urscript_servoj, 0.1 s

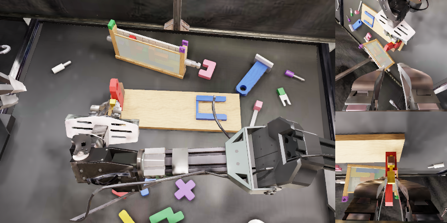R joints 6 62 -53 -55 87 -80, 124 125 82, 80 5 -59, -5 100 1, 13. L joints -24 -41 36 35 78 33, 32 230 287, 40 -46 -79, -36 71 -60, 21. Camera -168 -42 699, 42 5 -90, 11 -99 -1
servoj([0.0999, 1.0862, -0.9165, -0.9636, 1.5122, -1.3919]) # right
rq_move(209) # right
servoj([-0.4171, -0.7082, 0.6240, 0.6058, 1.3531, 0.5734]) # left
rq_move(181) # left

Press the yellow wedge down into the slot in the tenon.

servoj([0.0967, 1.1226, -0.9173, -0.9522, 1.5091, -1.3926]) # right
rq_move(255) # right
rq_move(177) # left
